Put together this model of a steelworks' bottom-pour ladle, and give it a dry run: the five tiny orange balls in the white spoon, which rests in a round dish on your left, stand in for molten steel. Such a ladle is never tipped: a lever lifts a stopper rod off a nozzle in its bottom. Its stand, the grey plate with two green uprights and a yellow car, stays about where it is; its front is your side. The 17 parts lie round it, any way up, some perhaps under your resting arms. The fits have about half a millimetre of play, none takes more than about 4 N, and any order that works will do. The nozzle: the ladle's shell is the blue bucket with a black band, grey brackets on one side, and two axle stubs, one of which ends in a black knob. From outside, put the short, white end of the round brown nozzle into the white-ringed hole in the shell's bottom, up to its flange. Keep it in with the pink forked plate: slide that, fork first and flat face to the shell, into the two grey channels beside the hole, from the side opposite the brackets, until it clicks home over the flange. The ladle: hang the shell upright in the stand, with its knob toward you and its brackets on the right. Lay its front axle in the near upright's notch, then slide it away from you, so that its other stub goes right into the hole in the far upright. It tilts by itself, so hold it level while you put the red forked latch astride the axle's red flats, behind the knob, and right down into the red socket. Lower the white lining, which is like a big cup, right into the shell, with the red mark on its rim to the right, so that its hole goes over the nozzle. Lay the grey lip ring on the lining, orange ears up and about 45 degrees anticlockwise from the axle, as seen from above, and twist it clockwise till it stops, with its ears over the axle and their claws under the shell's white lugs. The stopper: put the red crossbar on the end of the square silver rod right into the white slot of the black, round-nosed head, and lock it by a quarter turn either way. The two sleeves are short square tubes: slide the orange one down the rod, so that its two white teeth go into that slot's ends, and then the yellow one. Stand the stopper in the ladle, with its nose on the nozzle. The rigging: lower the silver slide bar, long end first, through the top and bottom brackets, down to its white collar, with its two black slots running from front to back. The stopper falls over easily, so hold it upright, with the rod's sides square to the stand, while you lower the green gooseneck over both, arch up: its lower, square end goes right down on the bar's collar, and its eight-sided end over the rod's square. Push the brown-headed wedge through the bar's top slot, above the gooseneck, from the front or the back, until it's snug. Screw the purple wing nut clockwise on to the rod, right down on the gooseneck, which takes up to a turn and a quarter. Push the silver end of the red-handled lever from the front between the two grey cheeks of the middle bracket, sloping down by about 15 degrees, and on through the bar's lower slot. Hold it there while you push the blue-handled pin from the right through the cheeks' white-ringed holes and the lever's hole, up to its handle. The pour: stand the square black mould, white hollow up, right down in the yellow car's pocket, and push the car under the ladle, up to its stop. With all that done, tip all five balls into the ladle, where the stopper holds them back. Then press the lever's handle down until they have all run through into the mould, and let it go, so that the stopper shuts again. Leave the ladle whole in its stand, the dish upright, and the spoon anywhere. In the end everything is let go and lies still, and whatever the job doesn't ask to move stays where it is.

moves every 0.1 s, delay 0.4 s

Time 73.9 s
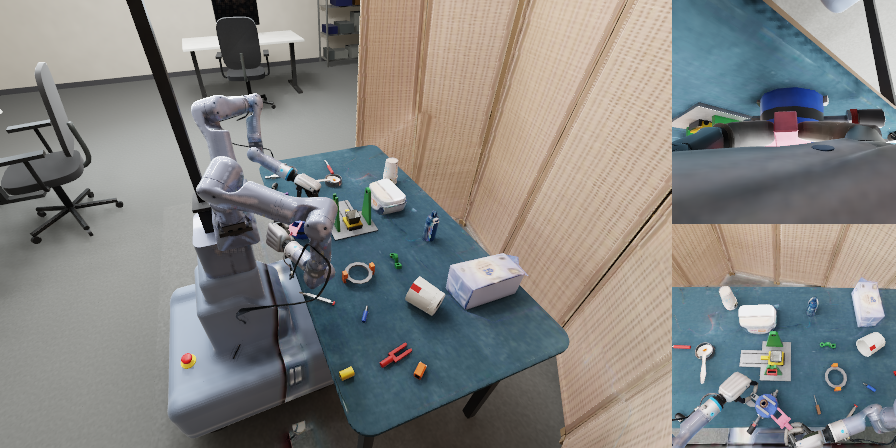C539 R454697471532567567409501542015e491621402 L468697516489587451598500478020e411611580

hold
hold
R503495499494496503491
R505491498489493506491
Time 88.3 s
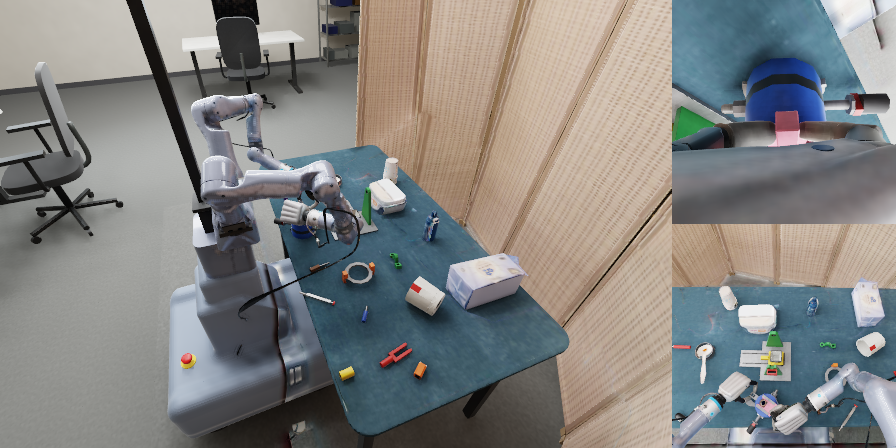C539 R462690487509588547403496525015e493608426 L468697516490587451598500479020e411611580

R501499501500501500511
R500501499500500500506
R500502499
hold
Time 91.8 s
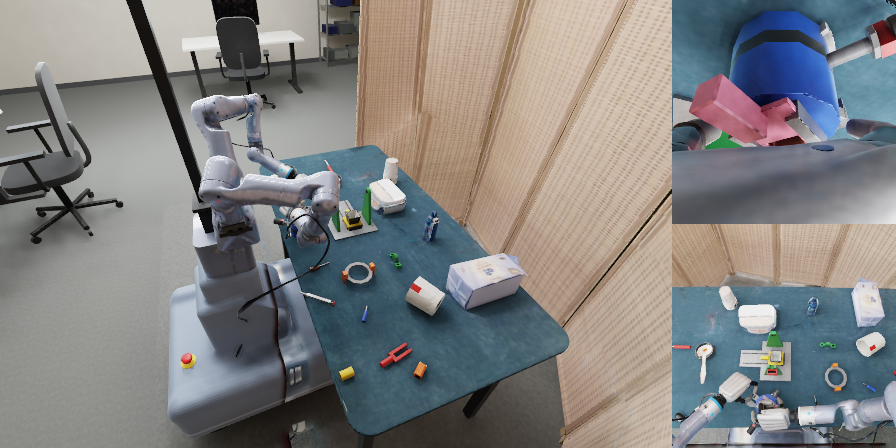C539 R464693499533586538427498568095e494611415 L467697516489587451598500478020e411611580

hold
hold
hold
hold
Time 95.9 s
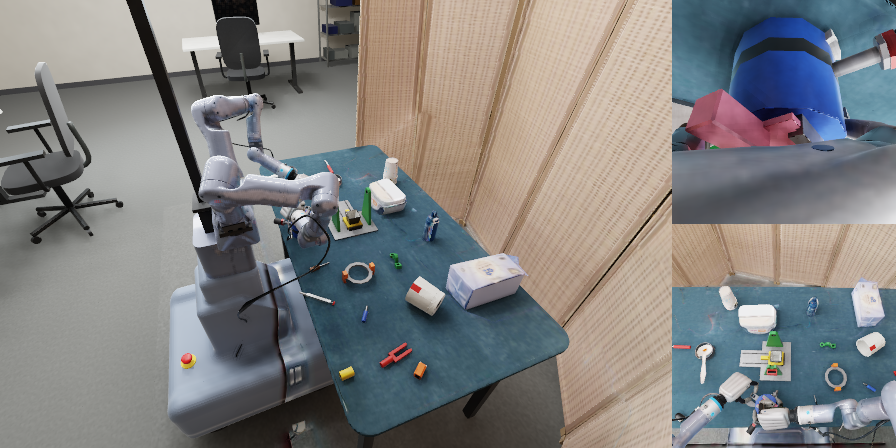C539 R464695499534587537426500567085e494612415 L467696516489587451598500478023e411610580

R501489500 L499478520
R501491500 L498483519
R501493500 L497487515
R501494500 L497490512
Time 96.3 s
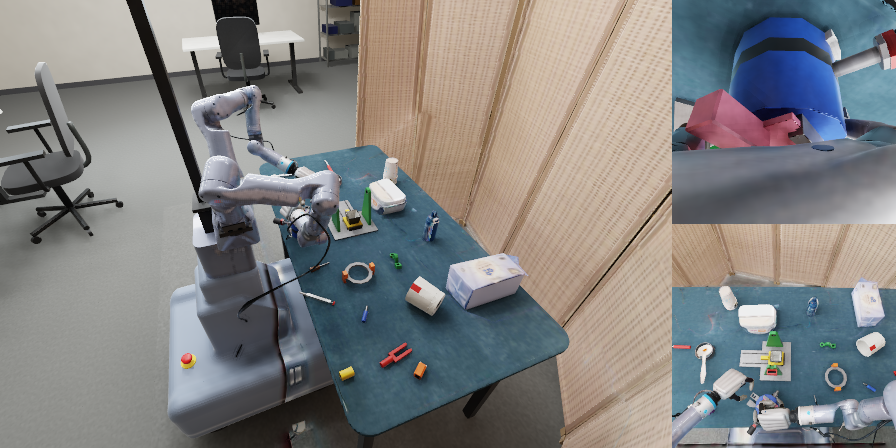C539 R464694498533587537426500568085e494610415 L468689520489586450598500479024e410602582

R500494500 L497492510
R500495501 L497494508
R500495501 L497495507
R501495501 L498496506
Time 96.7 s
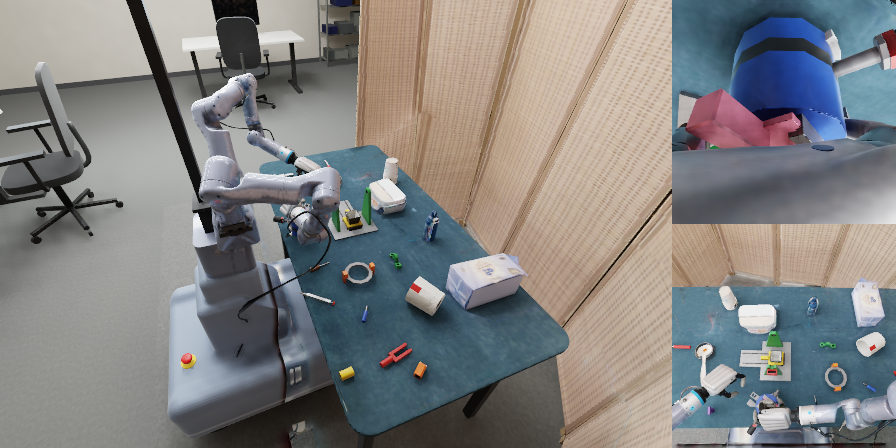C539 R464692498534587537426500568085e495608414 L468682528489586451598500479024e407592583

R501495501 L498496506
R500496500 L498496506
R500496500 L498497506
R500497501 L499499504
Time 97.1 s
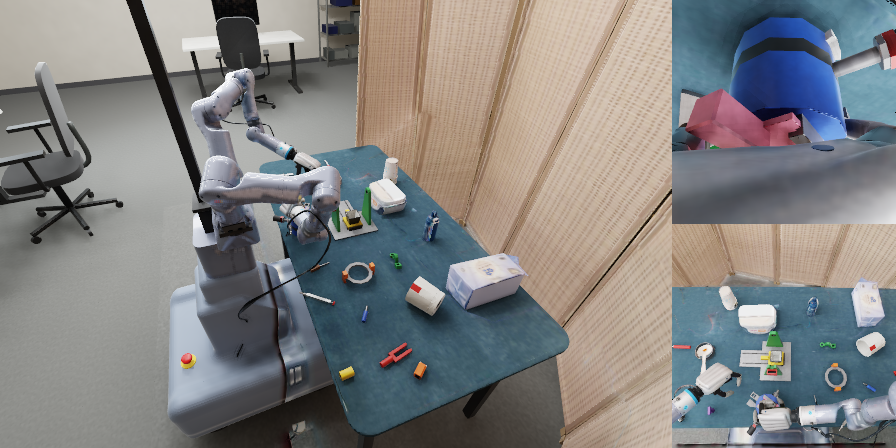C539 R464691498533587537426500568085e495607414 L467679531489586451598500479024e405588583

R500497501 L499500502
R500497501
R500497501
R500498501
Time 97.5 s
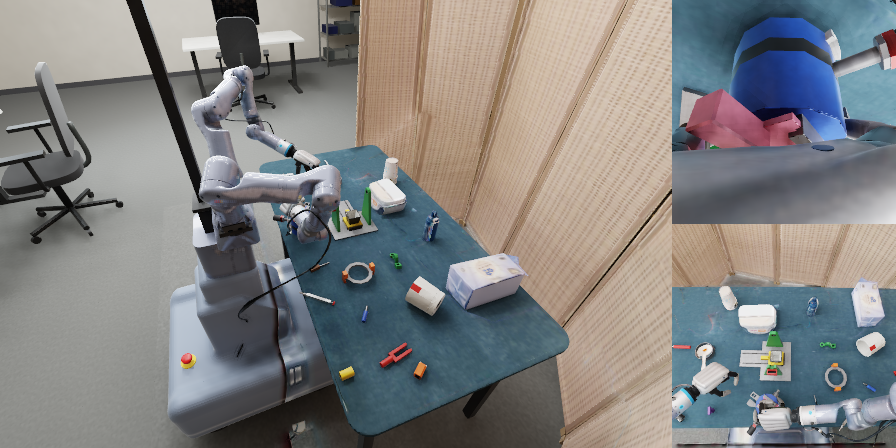C539 R464690498534587537426500568085e495606414 L467678533489586451598500479024e405586582

hold
hold
hold
R506487495506502504490
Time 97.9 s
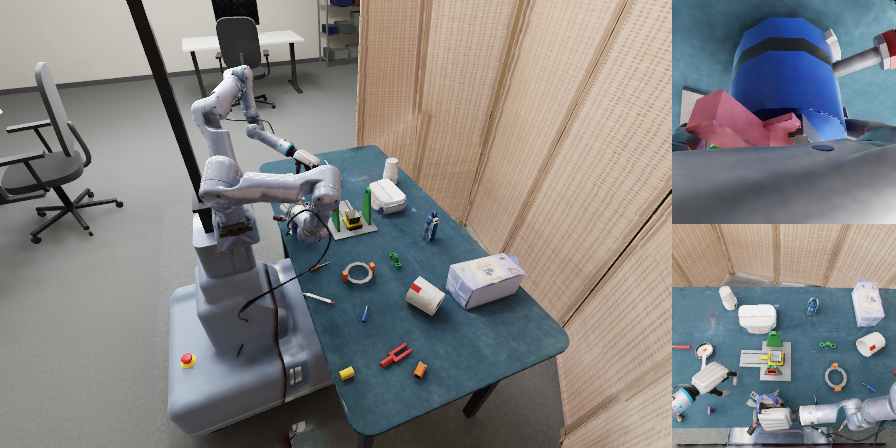C539 R465690498534587537426500568085e495606413 L466678533489587451598500479024e404585582

R511474489512504509490
R510481490508504506490
R510482491508503506490
R512475489511504509490
R511482491508504505490
R510482491509504505490
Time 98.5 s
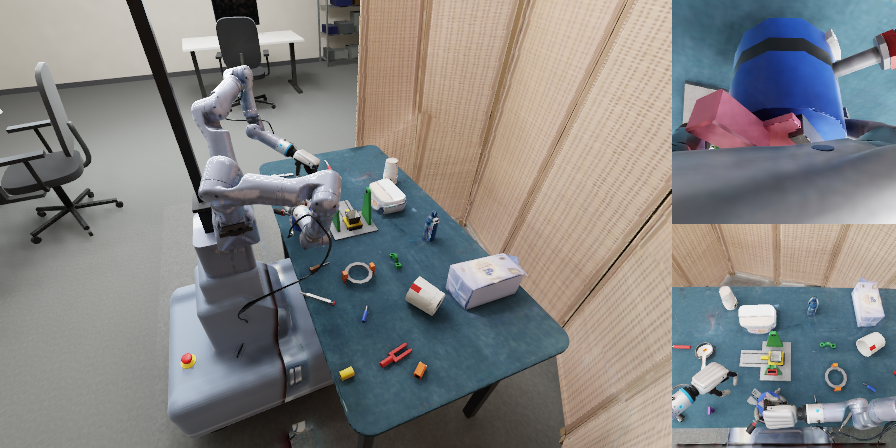C539 R468682495529585545430487570085e495607408 L466678533489587451598500478024e404585582

R513476489511505508490
R511481492508503506490
R512481492509503506490 L508494495494497502500
R517476490512505508490 L516489491487494504500
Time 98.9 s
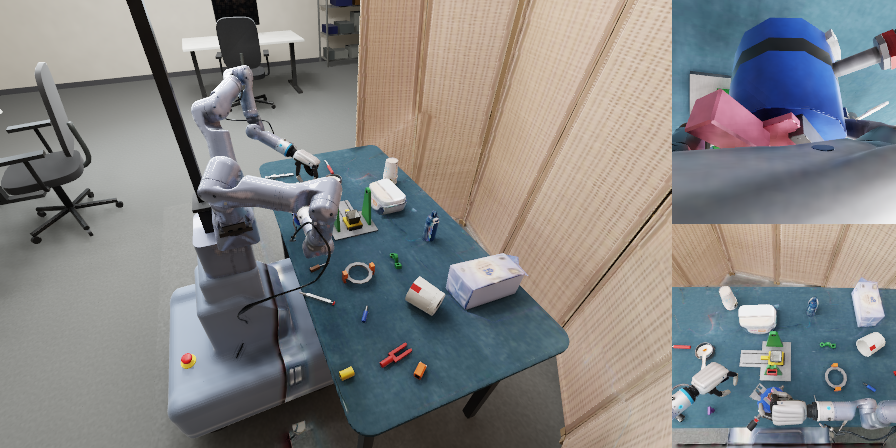C539 R471675493523581553435473570085e494609403 L466678533489587451598500478024e404585582

R512482493509504506490 L514490493491496503500
R513482494509504506490 L514491494492496503500
R518478492511505508490 L518488491488494504500
R516482493509505505490 L514491493492496502500
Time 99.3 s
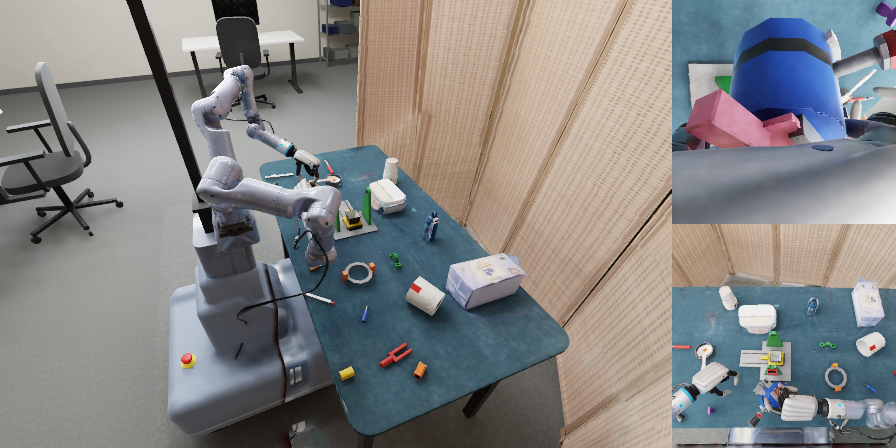C539 R477666489518576563442457569085e493611398 L468676531489582445598501482024e405585582

R516483494509505505490 L514491493492496503500
R521479493511506508490 L517488490488494505500
R518483494509505506490 L515490493491496502500
R518484494509505505490 L514491493491495503496
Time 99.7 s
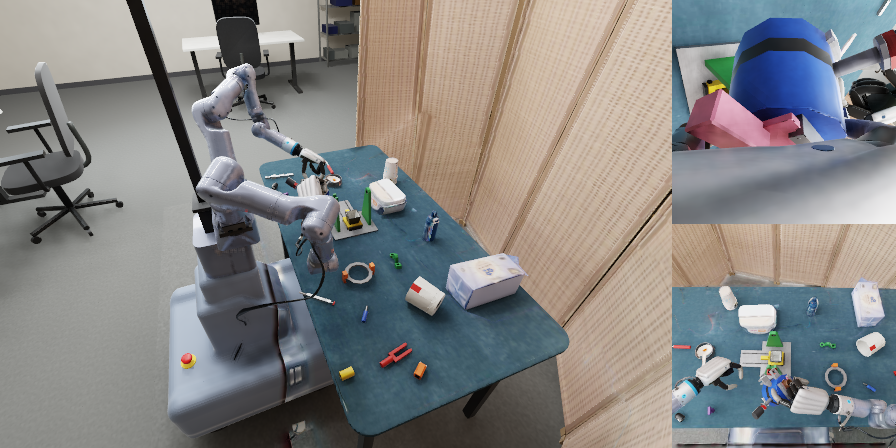C539 R483657486516568572451442565085e491615394 L474672528489573432599504488024e408584581

R522480493511505507490 L517489491488494504500
R519483494509505505490 L514490491491496503500
R519484494509505505490 L513492492492496503500
R523481493511506507490 L517488490488494504500
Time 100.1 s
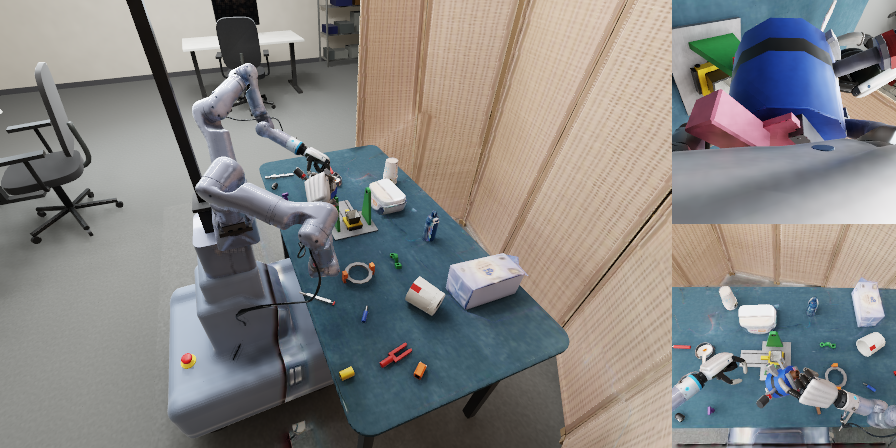C539 R490650484515559579461430560085e489618392 L479668525491561422600508495024e410584581

R521483494509506505490 L514490492490495503500
R520484495509505506490 L514491493491495503500
R524480494511505507490 L517489491488494504500
R520484494509505505490 L515490491490496503500
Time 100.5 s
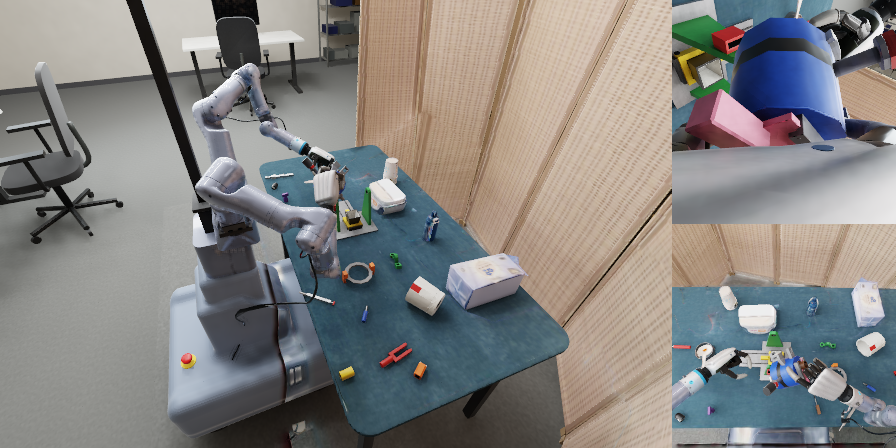C539 R498643481515549586472419552085e488622392 L485664522495548412599513501024e412584580

R520484494510505505490e494510497 L514490492491496503500
R524481493512506507490e493512498 L517488490488494504500
R521485494509506505490 L514490491491495503500
R521486495509505506490 L514491492491496503500
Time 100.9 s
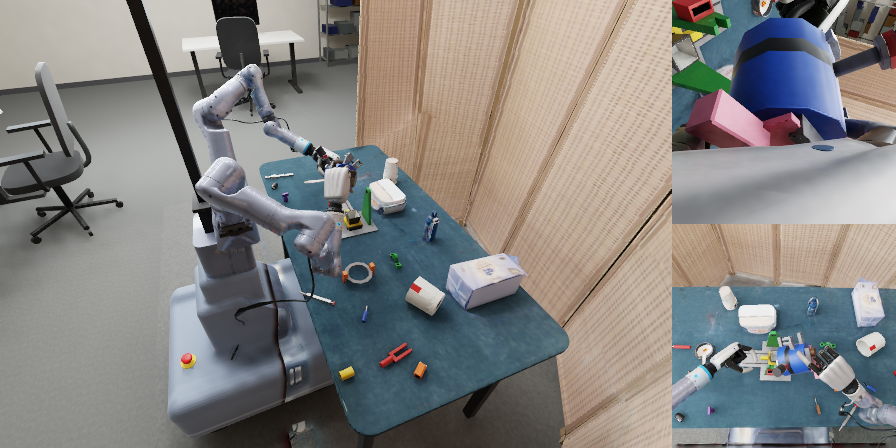C539 R507635479518538591482411541085e486625392 L491660519500533406598519506024e415585579

R525482494511505507490 L516488490488494504500
R521484494509505505490 L514490491491495503500
R508493498504502502490 L515489490489495504500
R501500500 L519486488485494505500
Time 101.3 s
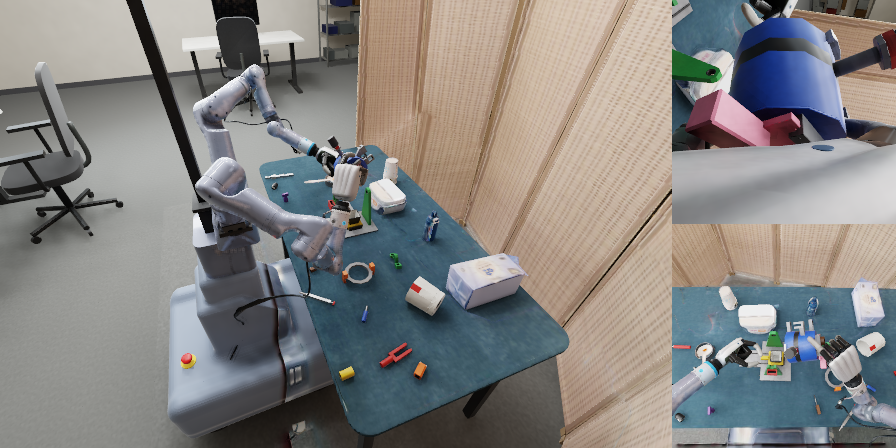C539 R515628477522527594492405529085e485628392 L496656516505519402596525510024e418585578

Re496504495 L521484486484493505500
Re495504495 L521484487485492505500
L521484487484492505500
L522484487484492505500
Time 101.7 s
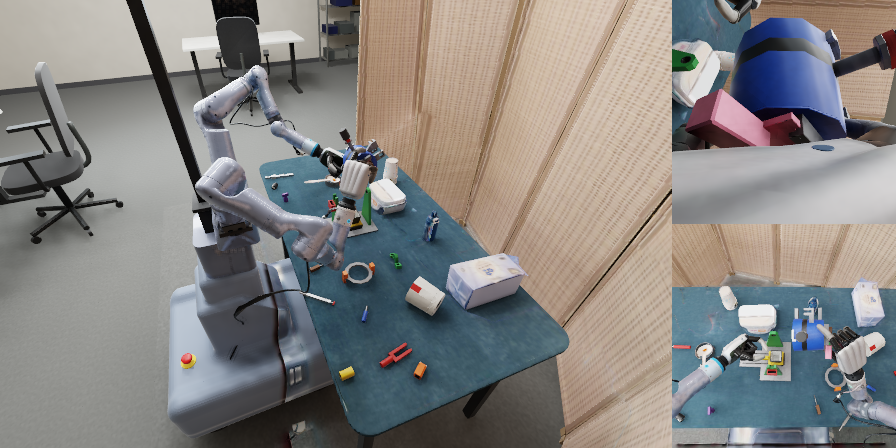C539 R521623476525519595499402520085e484630393 L503651512513503401594532513024e421586577

L520486488486493505500
L517487489488494504500
L514490492490495503500
L508494495495498502500
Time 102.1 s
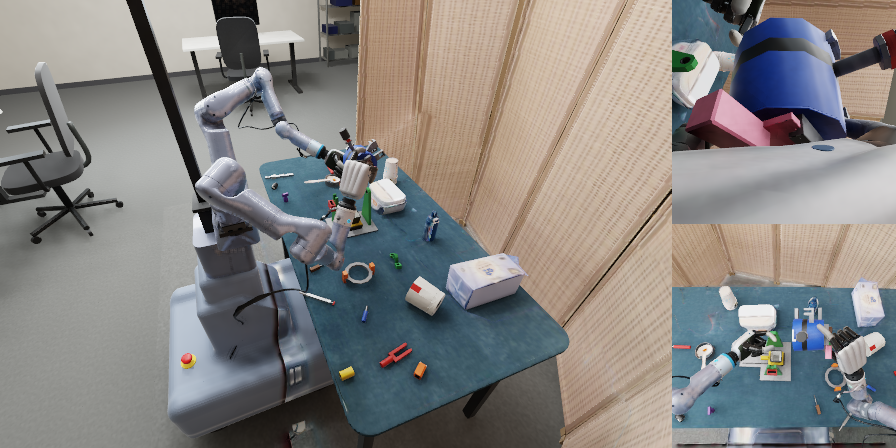C539 R521623476525519595499402520085e484631392 L511645507524482405589542515024e426587574

L507495497496498501500
L508494496495497501500
L508494495495497501500
L507494496495498501500
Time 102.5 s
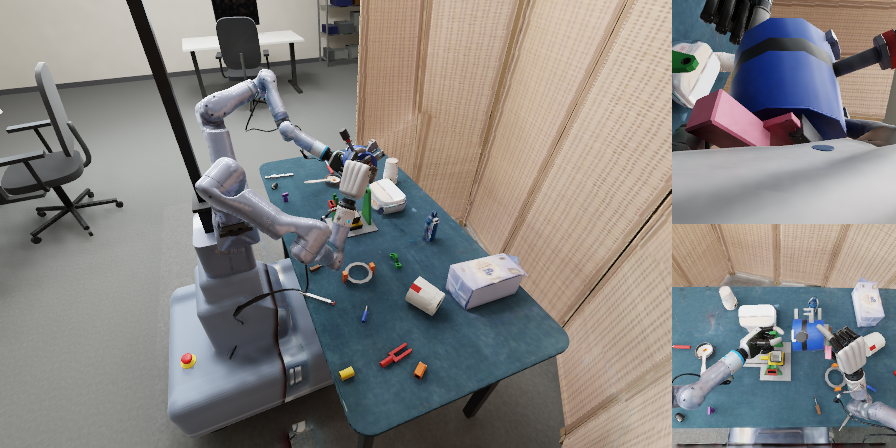C539 R521623476525519595499402520085e484631392 L517641504533469411586549514024e430588571

Re497503496 L507495497496498501500
Re497503496 L506495497496498502500
L506495496495498502500
L504496497
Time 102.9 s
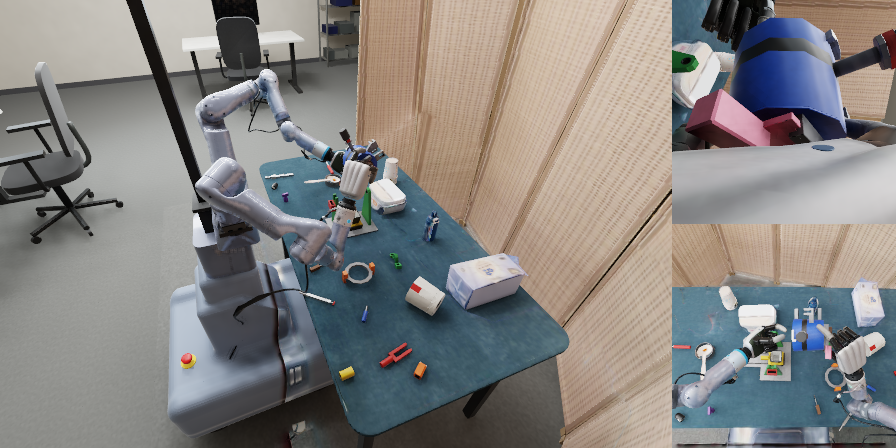C539 R521624476525519595499402520085e483631392 L519639502536464414584552513024e432588570

L502498499
hold
hold
L505496492
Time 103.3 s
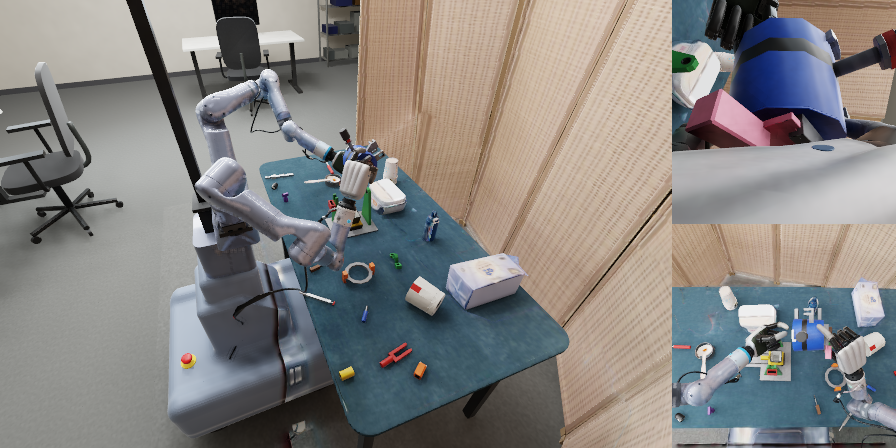C539 R521624476525519595499402520085e483632392 L521637501539459417583555512024e433588569

L507493486501499500500
L505494487
L504496490
L504497492501500501500
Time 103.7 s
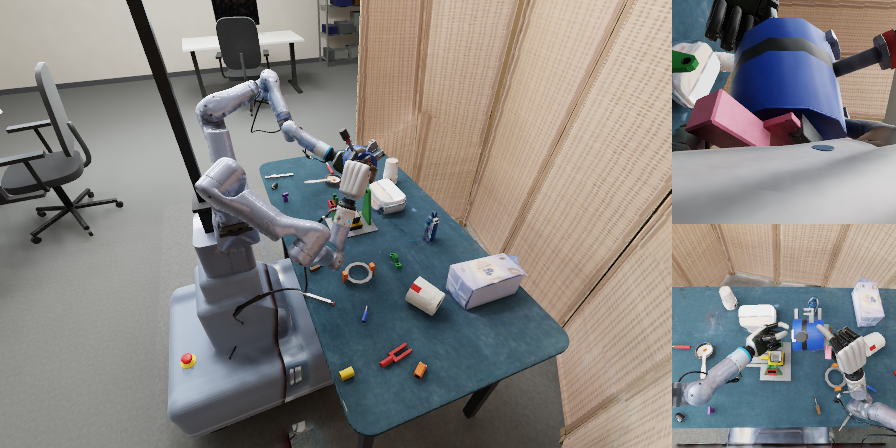C539 R521624476525519595499402520085e483632392 L522637501539459418583555512024e434587568

L504497492
L504497494
L503498496
L503498496
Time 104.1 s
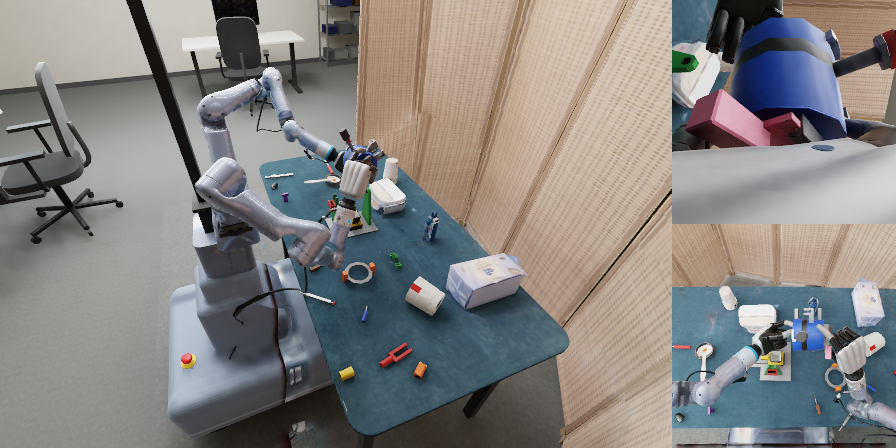C539 R521624476525519595499402520085e483632391 L524635496540460418582555513024e438585564

L503498496
L503497494
L503498496
L501499499
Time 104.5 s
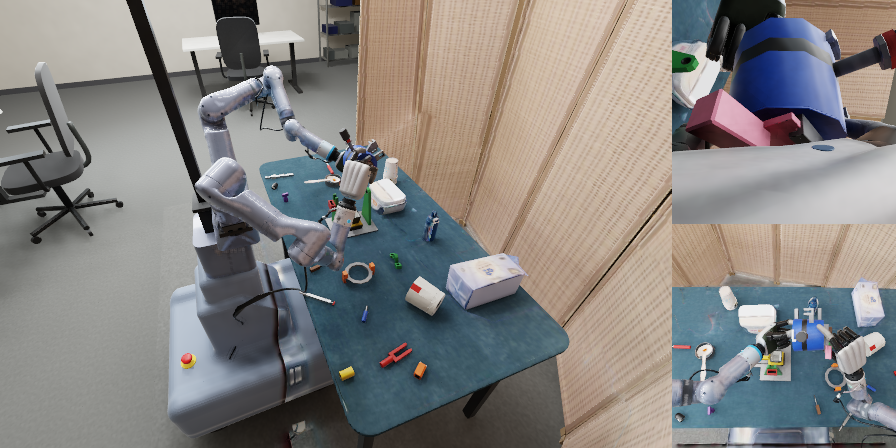C539 R521624476525519595499402520085e483632391 L525634493540461417582556513024e439583562

L501500500
L501501500500500500484
L500500500500500500484
hold
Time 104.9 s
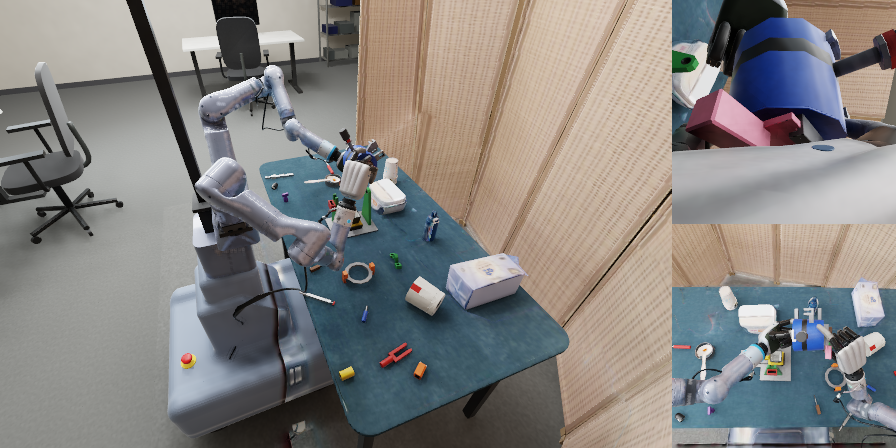C539 R521624476525519595499402520085e483632391 L526633492540460417582555513024e440582561

hold
hold
hold
hold
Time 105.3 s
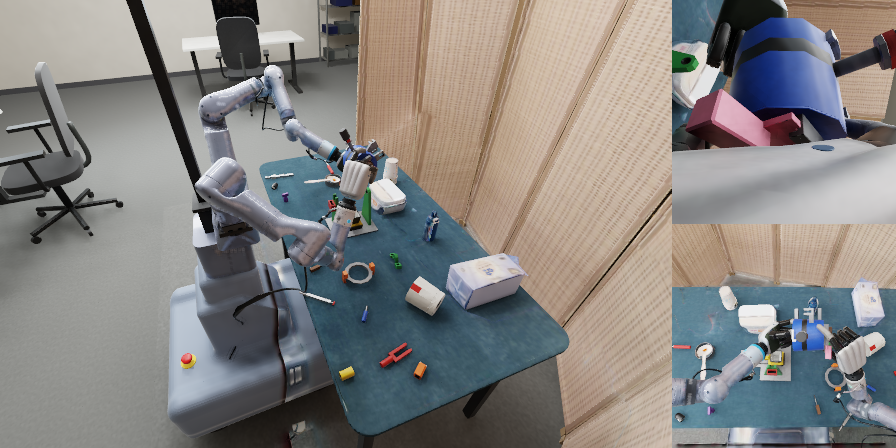C539 R521624476525519595499402520085e483632391 L526633492540460417582556513008e440582560

L500500500500500500493
L500500500500500500493
hold
hold
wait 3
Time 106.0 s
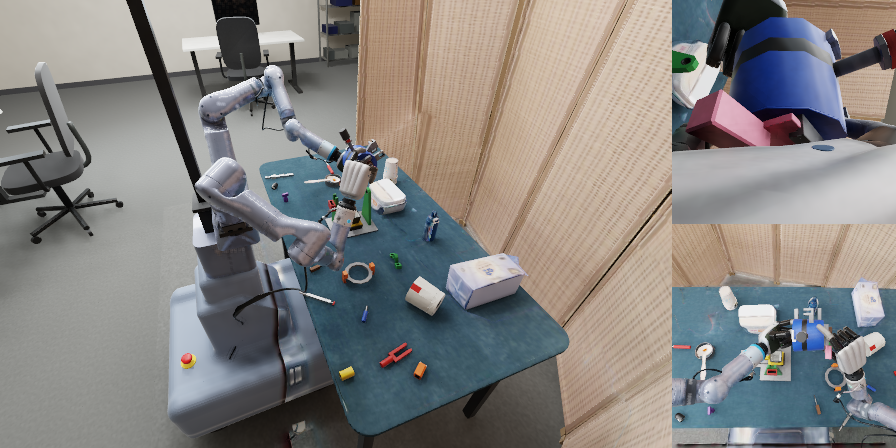C539 R521623476525519595499402520085e483632391 L526633491540461417582556513002e440582560

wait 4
R500500500500500500514
R500500500500500500505
hold
hold
hold
R500500500500500500507
R500500500500500500507
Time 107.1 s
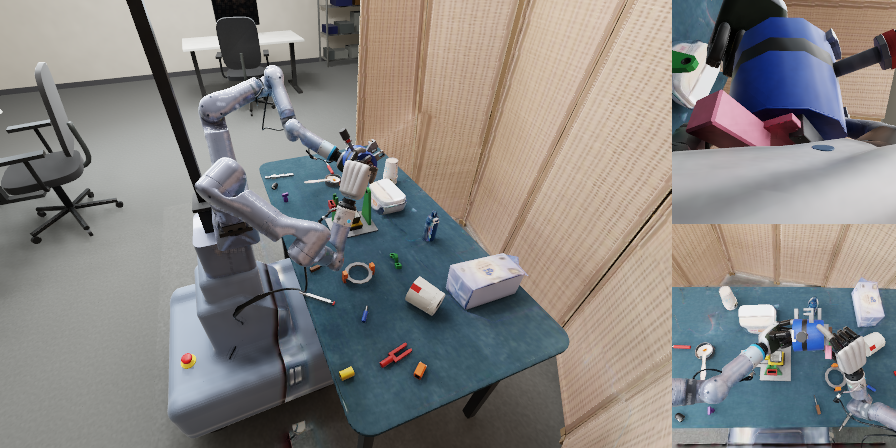C539 R521623476525519595499402520085e483632391 L526633491540461417582556513002e440582560

hold
hold
hold
R500500500500500500510
R500500500500500500510
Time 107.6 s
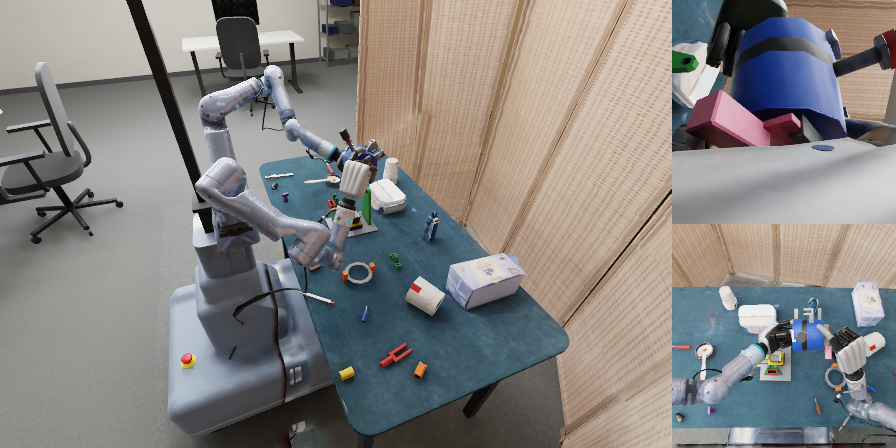C539 R521623476525519595499402520085e483632391 L526633491540461417582556513002e440582560

R500500500500500500506
hold
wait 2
R500500500500500500506
R500500500500500500506
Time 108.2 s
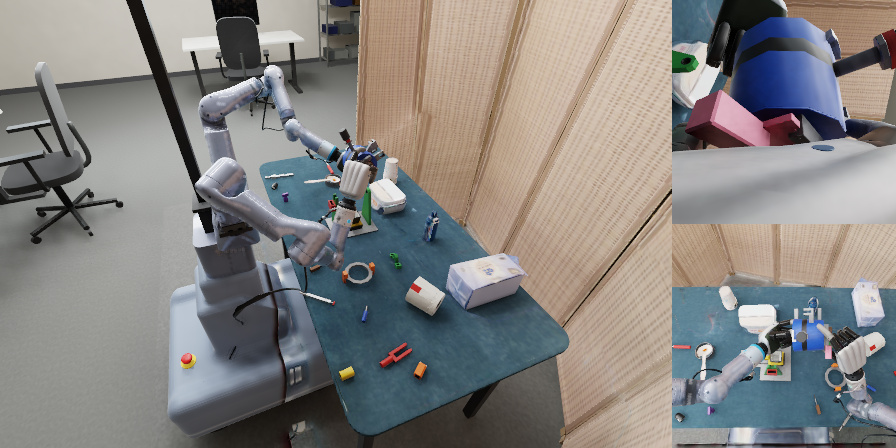C539 R521623476525519595499402520091e483632391 L526633492540461417582556513002e440582560

R500500500500500500505
hold
hold
hold
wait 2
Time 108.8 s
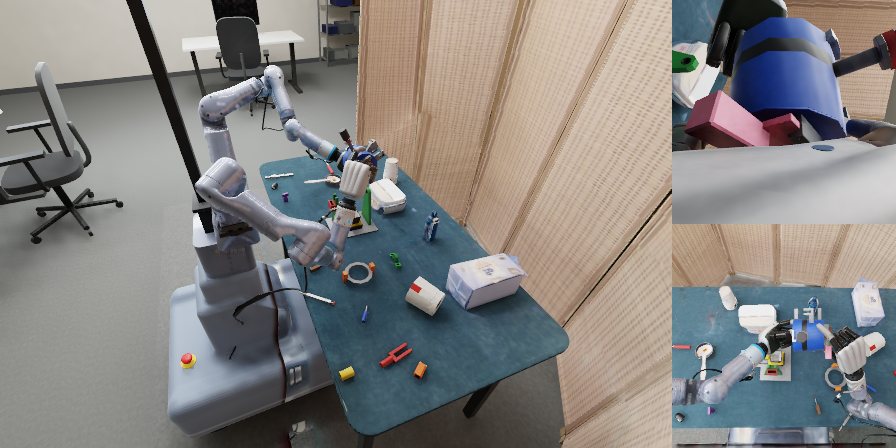C539 R521623476525519595499402520095e483632391 L526633492540461417582556513002e440582560

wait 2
R502498492
R504496485
R507499474500502501500
R508503467500504503500
R505503476500503503500
R502511479501505506492
R501520476502508509492
R501520477502508509500
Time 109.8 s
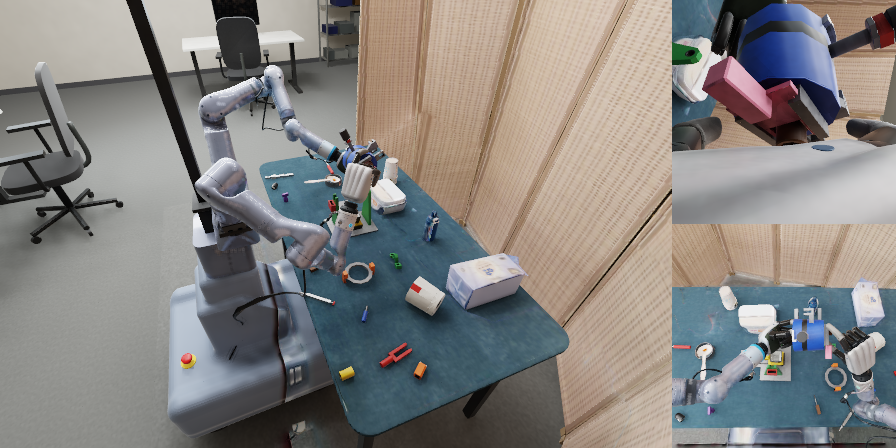C539 R523623468526519595501402520095e481630387 L526633492540461417582556513002e440582560

R501519477502508509492e480511485
R501521474502509511493e477512484
R501519477502508509500
R501519477502508509493 L501501502506502499500
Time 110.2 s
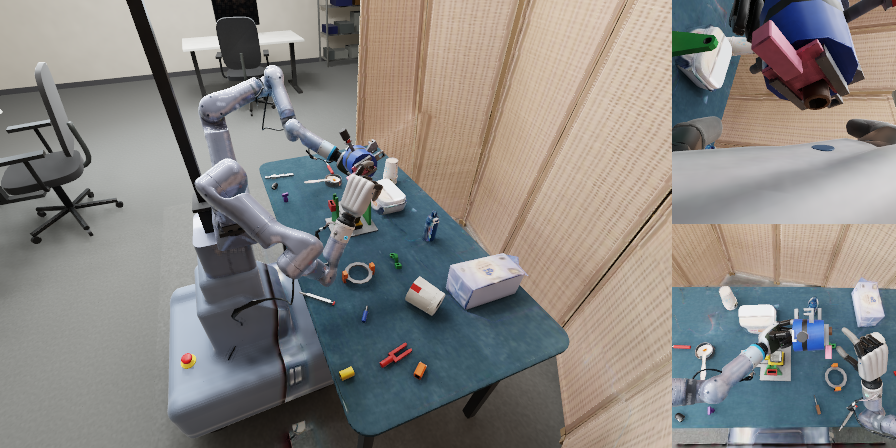C539 R525628458533520592511402517094e477632381 L526633492540461417582556513002e440582560

R501522474502509510493 L501503504511505497500
R501520477502508509500 L502501506510505497500
R501519477502508509493 L501501505511505497500
R501521474503509510493 L501502504513506496500
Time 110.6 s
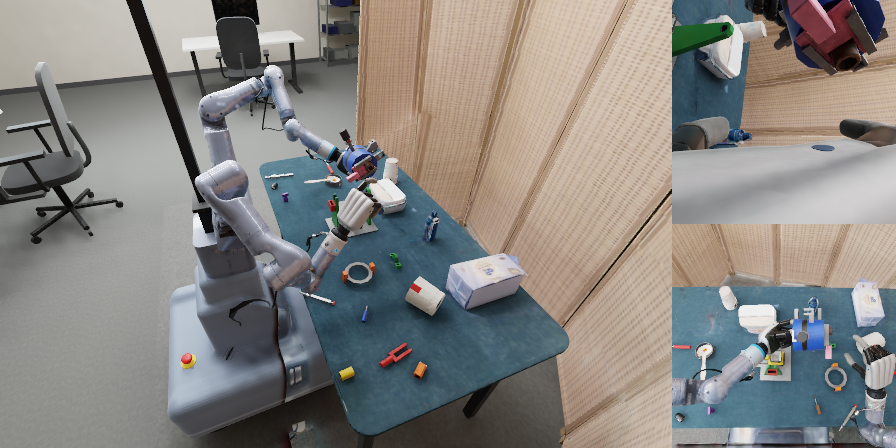C539 R525635448541522589526404512084e469636375 L526633491539462416582555514002e440582560

R501520477502508509500 L501501504511505496500
R501520478502508509493 L501501505510505497500
R501522474502509511492 L501501504512506497500
R501520477502508510500e481503492 L502500505511504497500
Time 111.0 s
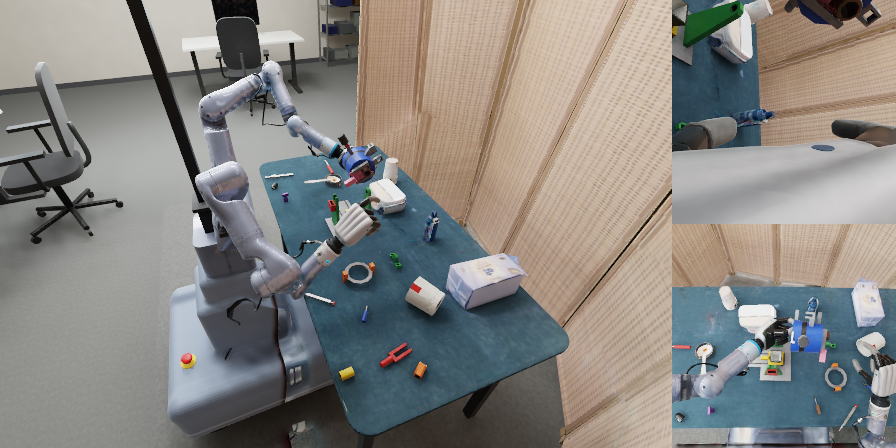C539 R526643438548525584539408505073e463638372 L526634493532475409585550516002e439578560

R501519477502508509494e482503494 L502500505511504497500
R501521475502509510493 L501502504512506496500
R501519477502508509500 L502501504510505496500
R501520477502508509494 L501501505511505497500
